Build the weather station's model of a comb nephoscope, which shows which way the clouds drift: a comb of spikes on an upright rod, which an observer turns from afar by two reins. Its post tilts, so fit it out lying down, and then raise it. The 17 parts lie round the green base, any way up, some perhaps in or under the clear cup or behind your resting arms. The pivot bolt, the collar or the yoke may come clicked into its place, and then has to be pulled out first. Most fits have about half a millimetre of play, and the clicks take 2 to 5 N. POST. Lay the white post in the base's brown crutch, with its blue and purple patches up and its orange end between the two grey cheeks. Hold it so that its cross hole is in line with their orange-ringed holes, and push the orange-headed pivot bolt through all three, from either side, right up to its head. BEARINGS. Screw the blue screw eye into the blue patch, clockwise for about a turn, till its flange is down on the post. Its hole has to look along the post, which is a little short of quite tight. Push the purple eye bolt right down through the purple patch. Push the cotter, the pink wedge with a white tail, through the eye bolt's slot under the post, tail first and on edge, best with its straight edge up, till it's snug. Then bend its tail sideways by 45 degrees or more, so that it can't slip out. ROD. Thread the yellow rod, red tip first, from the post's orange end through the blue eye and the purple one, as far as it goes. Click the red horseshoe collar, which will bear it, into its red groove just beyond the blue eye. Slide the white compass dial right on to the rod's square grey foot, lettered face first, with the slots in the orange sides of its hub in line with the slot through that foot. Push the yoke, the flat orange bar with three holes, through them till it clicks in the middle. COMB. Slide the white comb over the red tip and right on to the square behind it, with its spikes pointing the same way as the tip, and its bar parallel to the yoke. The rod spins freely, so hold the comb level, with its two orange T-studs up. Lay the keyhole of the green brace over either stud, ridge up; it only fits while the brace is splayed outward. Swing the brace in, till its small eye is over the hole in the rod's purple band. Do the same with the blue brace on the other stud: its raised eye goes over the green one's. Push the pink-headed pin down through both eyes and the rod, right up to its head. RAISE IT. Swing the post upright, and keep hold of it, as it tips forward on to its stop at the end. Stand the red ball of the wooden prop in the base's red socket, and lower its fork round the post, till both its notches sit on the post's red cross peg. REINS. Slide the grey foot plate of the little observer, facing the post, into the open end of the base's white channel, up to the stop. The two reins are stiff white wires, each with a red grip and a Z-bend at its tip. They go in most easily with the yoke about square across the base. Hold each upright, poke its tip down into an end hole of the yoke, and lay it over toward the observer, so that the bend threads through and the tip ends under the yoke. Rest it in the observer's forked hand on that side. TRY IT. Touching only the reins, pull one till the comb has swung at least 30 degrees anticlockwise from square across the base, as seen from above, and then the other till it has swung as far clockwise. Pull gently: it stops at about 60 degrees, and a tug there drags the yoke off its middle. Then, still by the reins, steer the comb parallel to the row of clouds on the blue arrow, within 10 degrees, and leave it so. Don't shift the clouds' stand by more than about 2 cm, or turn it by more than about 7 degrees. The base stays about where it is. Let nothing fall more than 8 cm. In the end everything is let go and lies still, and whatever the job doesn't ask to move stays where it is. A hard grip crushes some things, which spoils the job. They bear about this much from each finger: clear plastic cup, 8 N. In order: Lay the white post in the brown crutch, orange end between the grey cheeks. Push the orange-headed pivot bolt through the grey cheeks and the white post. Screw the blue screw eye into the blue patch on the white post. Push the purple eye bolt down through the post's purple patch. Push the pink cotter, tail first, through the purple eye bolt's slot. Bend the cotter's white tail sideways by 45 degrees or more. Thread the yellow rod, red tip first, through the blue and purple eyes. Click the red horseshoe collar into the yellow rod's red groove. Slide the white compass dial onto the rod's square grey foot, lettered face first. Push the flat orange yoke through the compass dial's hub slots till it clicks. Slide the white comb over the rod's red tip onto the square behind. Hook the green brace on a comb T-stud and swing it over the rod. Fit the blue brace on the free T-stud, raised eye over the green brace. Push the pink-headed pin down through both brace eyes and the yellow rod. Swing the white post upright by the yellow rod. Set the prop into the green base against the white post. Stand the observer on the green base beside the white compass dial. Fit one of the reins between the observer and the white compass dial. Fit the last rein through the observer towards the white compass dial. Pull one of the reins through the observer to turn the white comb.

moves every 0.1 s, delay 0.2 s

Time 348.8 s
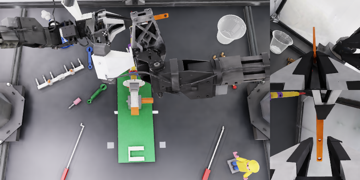C573 R504634329487557581483418555019 L496641337598495521514442419004

R498498499
R498498499
R499499499
hold
hold
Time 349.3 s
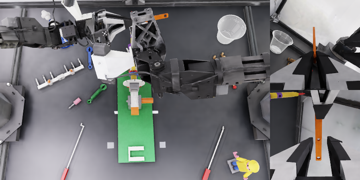C573 R504633329487557581483418555019 L496641337598495521514442420004

R500490500 L491504490505501501497
R501478501 L482507480510503503497
R501467501 L475507472514504504497
R501461500 L473506469516504504497
R501466500 L477506473513504503497
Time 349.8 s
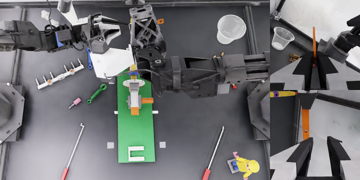C573 R503629329487557581482418555019 L492643333598496519514448416004

R501479501 L478507471513504503497
R500492501 L476508469514504504497
L479507471513504504497
L478508471512505504497
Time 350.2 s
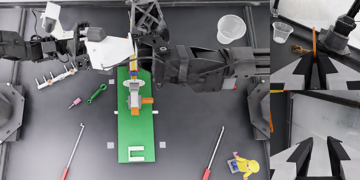C573 R504619329487557581483418555019 L483646324599498515513464408004

L476511469513505504497
L478511472512504504497
L478514471512505504497
L477518471513505504497
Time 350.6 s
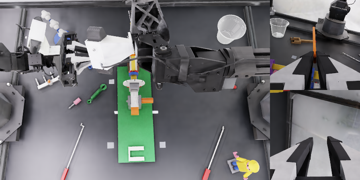C573 R504619329487557581483418555019 L475648315600500510510480402004

L479519472512504504497
L485526478508504503497
L490535483505504503497
L493538487503503503497
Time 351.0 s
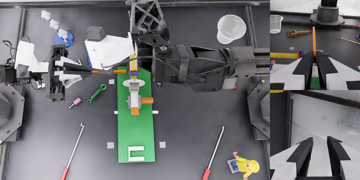C573 R504619329487557581483418555019 L467653306600503505505496400004

L495535491502502502497
L496531495
L496527498500499502497
L497523500
